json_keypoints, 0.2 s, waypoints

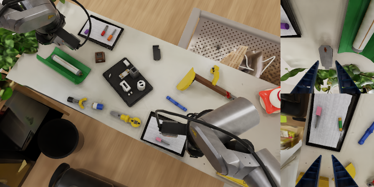R 343 -292 65, -1 0 -100, 97 23 -1, 23. L 526 304 50, 14 24 -96, -98 17 -10, 39. Camera 228 -157 758, 27 10 -96, 35 -94 0
{"right": {"points": [344.0, -291.9, 184.8, 322.2, -297.2, 64.9, 364.0, -287.4, 64.6]}, "left": {"points": [509.2, 276.0, 165.0, 497.3, 309.3, 46.6, 554.8, 299.5, 52.6]}}

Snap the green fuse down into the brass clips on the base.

{"right": {"points": [363.2, -216.6, 176.1, 343.1, -224.2, 56.2, 382.8, -209.8, 56.0]}, "left": {"points": [510.0, 275.2, 165.8, 498.3, 308.4, 47.5, 555.0, 299.0, 53.3]}}
